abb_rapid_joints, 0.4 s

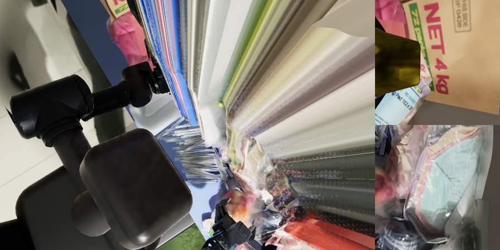R joints 58 -10 -3 -144 -5 30 3, 251 -228 148, 80 12 -59, 16 -99 1, 107. L joints 22 19 -3 -116 37 4 76, 346 439 173, 40 84 -36, 91 -42 3, 72. Camera 160 -32 1087, 10 15 -98, 84 -54 0
T_ROB_R: MoveAbsJ [58.4,-9.9,-2.9,-144.2,-5.2,29.8,3.0], vmax, fine, tool0;
T_ROB_R: g_MoveTo 106.6;
T_ROB_L: MoveAbsJ [22.2,19.4,-3.3,-116.0,37.0,4.1,76.3], vmax, fine, tool0;
T_ROB_L: g_MoveTo 72.0;

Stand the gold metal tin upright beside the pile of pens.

T_ROB_L: MoveAbsJ [53.6,29.6,-4.0,-131.4,30.9,-6.5,56.7], vmax, fine, tool0;
T_ROB_L: g_MoveTo 61.5;
